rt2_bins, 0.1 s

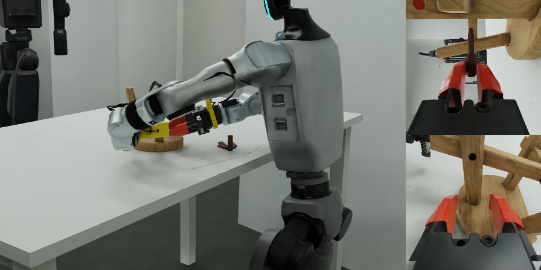R 302 62 57, 70 66 -28, 71 -67 21, 35. L 353 139 85, 58 -82 2, 1 -2 -100, 11. Camera -548 1095 352, 57 -79 -23, -81 -59 1

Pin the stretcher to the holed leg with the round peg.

0 128 128 128 128 128 128 149 128 128 127 128 128 128 255
